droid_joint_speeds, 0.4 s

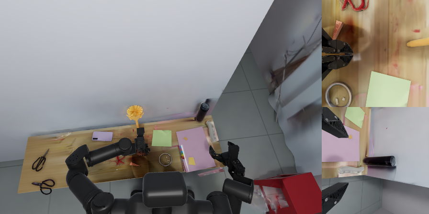R joints 25 -11 -32 -156 -3 72 42, 373 -332 218, 79 22 -57, 26 -97 -1, 108. L joints 126 131 99 -113 144 16 80, 326 136 47, 0 0 -100, 16 -99 0, 6. Camera 52 -4 1353, 44 3 -90, 4 -100 -1

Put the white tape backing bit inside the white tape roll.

[0.00, 0.00, 0.00, 0.00, 0.00, 0.00, 0.00, 0.00, -0.14, 0.16, -0.07, 0.10, 0.01, 0.38, 0.02, 1.00]
